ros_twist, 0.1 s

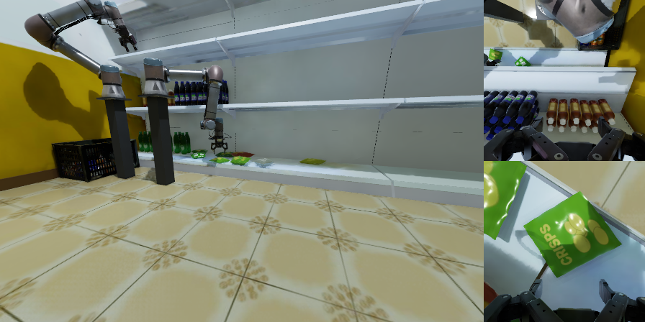R 428 -449 -914, 12 7 -99, -51 86 0, 87. L 262 271 -36, 47 1 -88, 0 100 1, 88. Camera -991 -1208 -608, 91 35 -23, 36 -93 0

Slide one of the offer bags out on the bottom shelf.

right_twist: {linear: {x: 0.000, y: -0.003, z: -0.003}, angular: {x: 0.00, y: 0.00, z: 0.00}}
right_gripper: {position: 0.087}
left_twist: {linear: {x: 0.000, y: 0.000, z: 0.000}, angular: {x: 0.00, y: 0.00, z: 0.00}}
left_gripper: {position: 0.088}
